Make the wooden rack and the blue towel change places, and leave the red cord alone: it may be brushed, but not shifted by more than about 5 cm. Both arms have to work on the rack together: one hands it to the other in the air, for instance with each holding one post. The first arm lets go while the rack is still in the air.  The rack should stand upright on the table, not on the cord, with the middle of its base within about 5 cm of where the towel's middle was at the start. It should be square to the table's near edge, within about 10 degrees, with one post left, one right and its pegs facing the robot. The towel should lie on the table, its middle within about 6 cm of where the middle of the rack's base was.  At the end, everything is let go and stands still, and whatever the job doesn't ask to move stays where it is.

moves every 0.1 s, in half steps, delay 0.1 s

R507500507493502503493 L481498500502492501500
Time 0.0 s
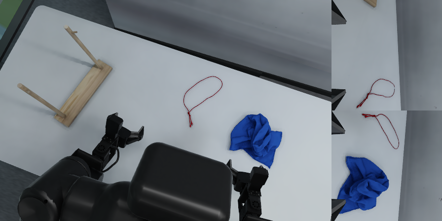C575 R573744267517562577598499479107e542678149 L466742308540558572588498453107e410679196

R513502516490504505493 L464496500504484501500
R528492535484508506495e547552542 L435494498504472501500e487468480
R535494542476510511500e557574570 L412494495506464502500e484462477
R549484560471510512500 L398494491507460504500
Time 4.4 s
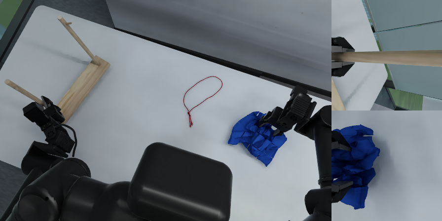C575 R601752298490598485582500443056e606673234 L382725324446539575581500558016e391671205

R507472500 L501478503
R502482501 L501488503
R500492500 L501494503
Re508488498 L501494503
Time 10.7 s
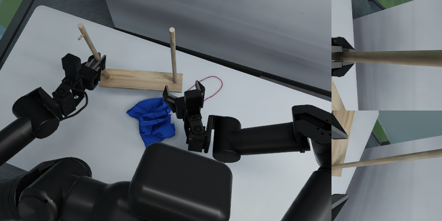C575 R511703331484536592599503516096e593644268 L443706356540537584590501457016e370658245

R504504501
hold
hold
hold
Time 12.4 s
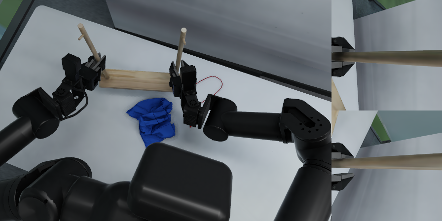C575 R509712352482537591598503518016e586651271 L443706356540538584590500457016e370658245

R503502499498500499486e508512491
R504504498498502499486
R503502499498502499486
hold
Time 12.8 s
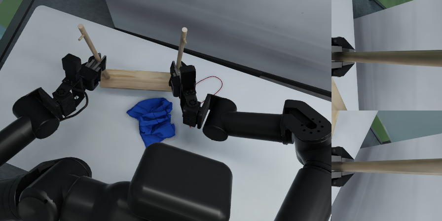C575 R509712352483537591598503518016e587652270 L443706356540538584590500457016e370658245

hold
hold
hold
hold
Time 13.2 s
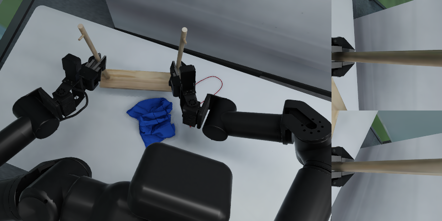C575 R509712352483538591598503517016e587652270 L443706356540538584590500457016e370658245

hold
L499500502500502500540
L499500502500502500540
L496502488500500500537
R492490502 L493506474498502499518
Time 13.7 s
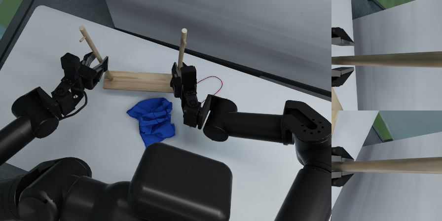C575 R510714351485539591599501516016e587652270 L442705356539537584590501457047e370658244

R492490502 L484506459498502499506
R494494501 L479504448
R514498490e521510483 L475508431
R536500478502502501490e537510472 L472510422494502501500
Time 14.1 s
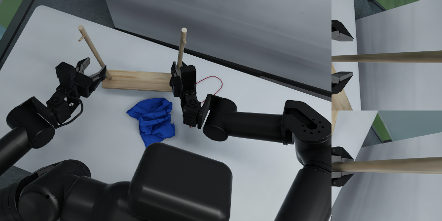C575 R510712351483537591598502518016e590652268 L438705347540536584590501456059e371655234

R573508461499506502490 L491522425486506510540
R590508449500506500490 L513530432484510518540
R608510441498508499490 L542532453480516523529e489478521
R611508439498508499490e579502411 L558538469475518524510
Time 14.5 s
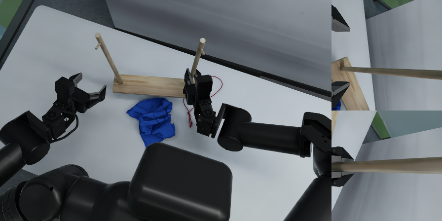C575 R524713343486537592599502514016e599653260 L438710335540547579588505453094e371650228

R614508438500508500490e578504398 L572530480476522525500
R614510438499510502490 L575532480476526530500
R612512437497510501490 L577530481476526530500
R611510436497510501490 L577528481476526530500
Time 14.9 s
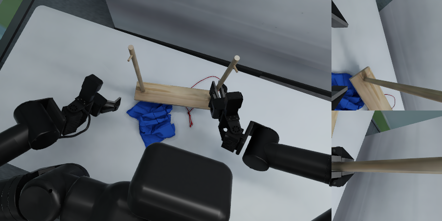C575 R547714331491537593600502509016e614652241 L450718330537569562579512440100e369647249

R612508437499510502490e543490382 L574532481476526530500
R612506437499510502490e536490375 L570534484475528531500
R616510435497512501490 L567536482474528533500
R614510436498510499490 L564538482476526532500
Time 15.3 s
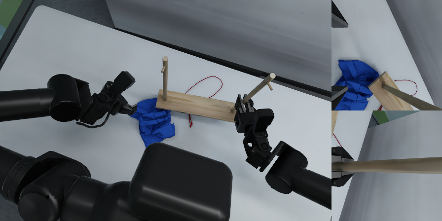C575 R569715318496537593600503503016e622648219 L464725326528586542566514426100e379635286

R614510436500510500490 L565540478476526532500
R615508437500510500490 L566540476474526533500
R616510435498510499490 L567538477475526531500
R616510435498510499490 L566538479476524530500
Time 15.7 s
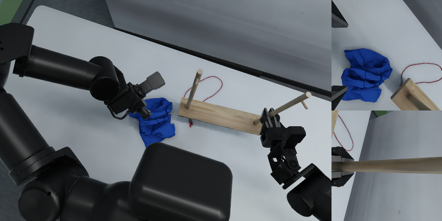C575 R591716306500537593600504498016e623643199 L477733322512597521551512415100e408623313

R616508435498512499490 L561536480477520528500
R616510435498512499490 L557534482479518525500
R610530438499510502490 L550530482481516521500
R606548440497510501490 L543526482484514518500
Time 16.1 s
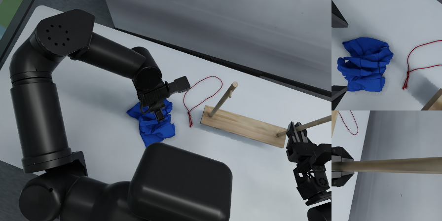C575 R614718294505536593600504493016e621640186 L488739318495600505537506407100e437623321

R580582450497506498490 L536522485486512515500
R557604463 L530520486490508512500
R527602473 L520514487492506509500
R517584478e494554534 L514510490494504506500
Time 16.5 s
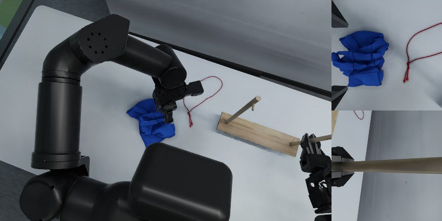C575 R629732286509535593599504489016e622645193 L495743316485599497530502405100e453626321

R507558486e491542511 L506506494e502522501
R507544486 L502502494e488524504
R502534489 L499502490
R502526497 L500502493
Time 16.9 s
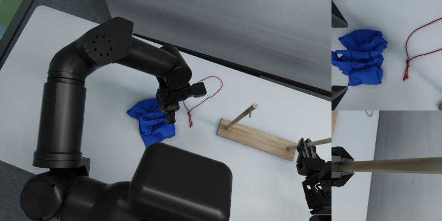C575 R631743284509537593599503489016e621653198 L496744316483599497528502404100e455630321

R501516498 L499502494
R501510496 L499502494
R500510493
R500510493
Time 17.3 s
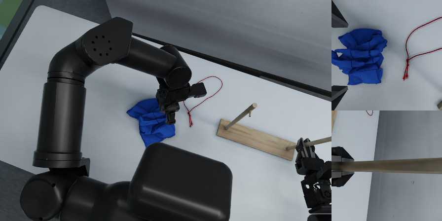C575 R631744285509536593599503489016e620655200 L496744316483599496529501404100e455631321

R500510493
R500510493
R500510493
R500510493
R500508493497500501540 L497520501
R500508493497500501540 L496540499
R502506494497500501540 L491562496
R502502497499500502528 L487574494
R500496481500500500515 L486578493e497572493
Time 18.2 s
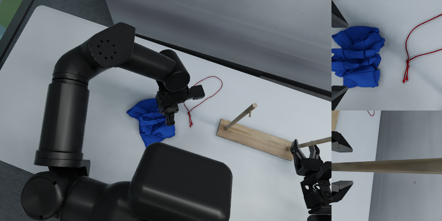C575 R631745284508537593599504490059e620655199 L496753316484599496529501404100e455636321

R499490466500500500507 L488578492496500502500e497574491
R496490447 L492564490
R493486441 L494548491
R494486436 L498522496500500500462
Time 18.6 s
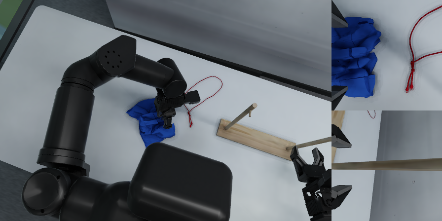C575 R630742275508537593599504490070e620653195 L494767315483598494529499404100e456648319

R494486436 L497506498500500500462
R495490449 L499496502500500500460e486510500
R496494462 L497494501500500500474e481510500
R498496482 L497492498500500500467
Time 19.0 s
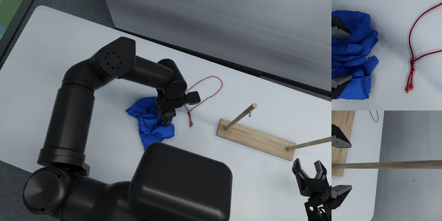C575 R630740266508537593599504490070e620650191 L494766315483598494528499404067e455650319

R498498492 L494490498500500500473
L494482498500500500462
L497472501502500501462
L502460504503500499460
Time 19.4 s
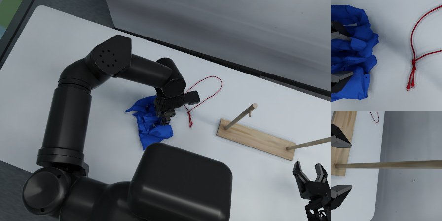C575 R630740264508537592599504489070e620649190 L493764314483598494529499404056e453648319

L502452504501500498460e476480508
L501448506501500498460e474478507
L502448504501500498460
L502454504
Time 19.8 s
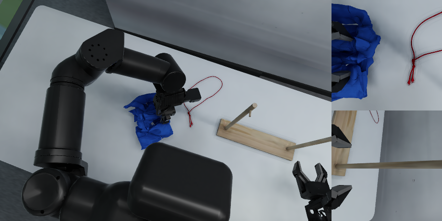C575 R629740264508537592599504489070e620649190 L493755314483598494529499404055e449644321

L503458507
L501472506
L501482506
L501490503
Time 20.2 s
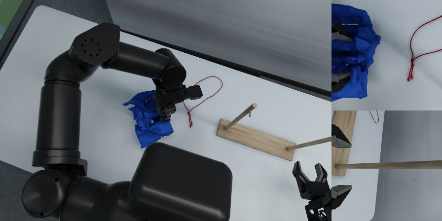C575 R629740264508537593599504489070e620649190 L493748315483598495528500404055e448640321

L501494503
hold
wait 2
L482488510
L462478518
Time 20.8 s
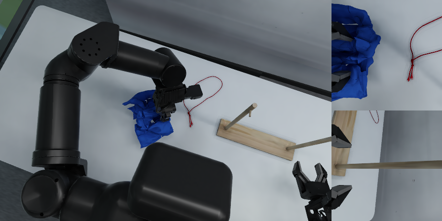C575 R629740264508537593599504490070e620649190 L492746315483598495528500404055e444638322

L430466533
L411456542
L392464552
L386476554
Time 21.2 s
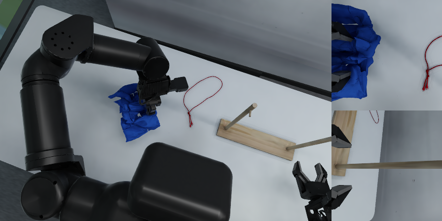C575 R629740264508537593599504490070e620649190 L477740322483598495527500404055e433634321

L378490552
L378496552
L375498550e418474468
L376498548e428472465
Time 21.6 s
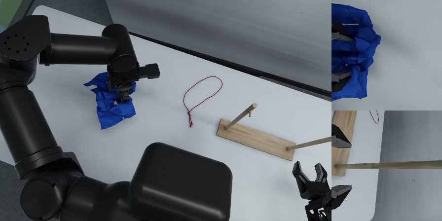C575 R629740264508537593599504490070e620649190 L450739334484598495528499404055e411631315

L378506552
L379518550
L393548540
L407572533
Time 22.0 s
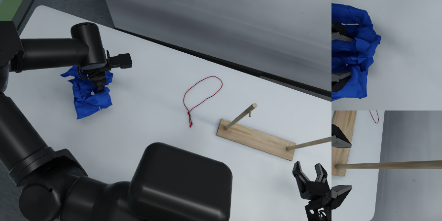C575 R629740264508537593599504490070e620649190 L427743346484599496528501404054e401629310

L434570517
L450560508
L476546504497500501521
L488538497499500502521
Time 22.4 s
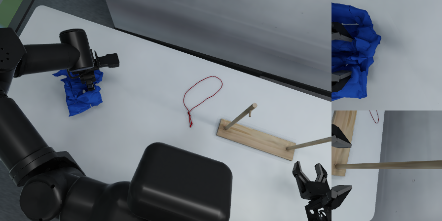C575 R629740264508537593599504490070e620649190 L418754349484599495528500404055e400634310

L495522497499500502518
L499508497498500499505
hold
hold
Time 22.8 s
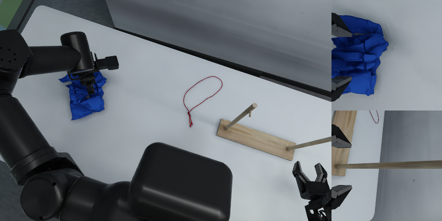C575 R629740264508537593599504490070e620649190 L417757348484599495529499404074e401636310

L502484501500500500521
L502468501500500500521
L505448503502500501514
L505434503
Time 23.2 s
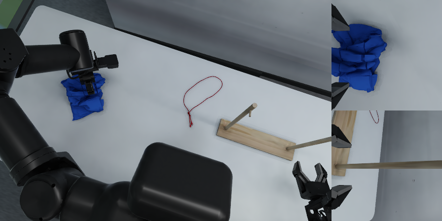C575 R629740264508537593599504490070e620649190 L417752348483598494529499404095e399633309

L510428507
L507430507
L507448504
L504464505
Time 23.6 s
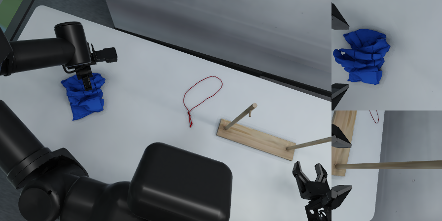C575 R629740264508537593599504490070e620649190 L419739349483598495529500404095e396627307

L500482500
L500494500
hold
hold
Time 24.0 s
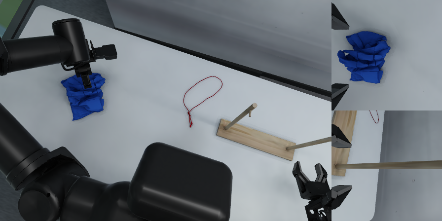C575 R629740264508537593599504490070e620649190 L419736349483598495529500404095e395625306

hold
hold
hold
hold
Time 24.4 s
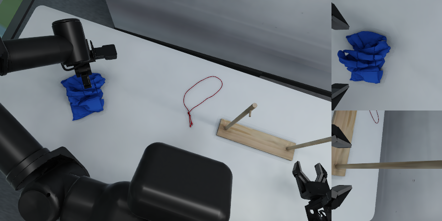C575 R629740264508537593599504490070e620649190 L419736349483598495529500404095e395625306

hold
hold
hold
hold
